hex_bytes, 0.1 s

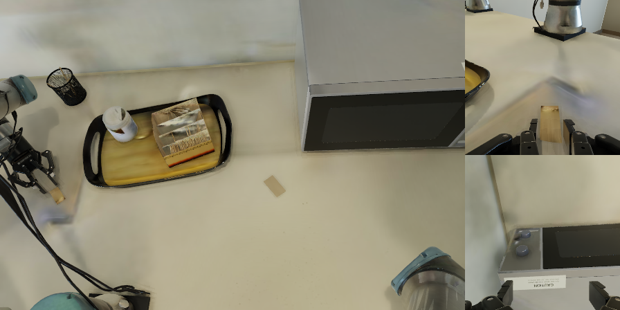R 480 446 332, 3 88 47, -100 -1 9, 87. L -651 854 397, 55 57 -61, -75 0 -67, 34. Camera 876, -10 87 48, 99 11 0

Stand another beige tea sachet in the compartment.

8008008008008008000057F77FE80D8008008009DA
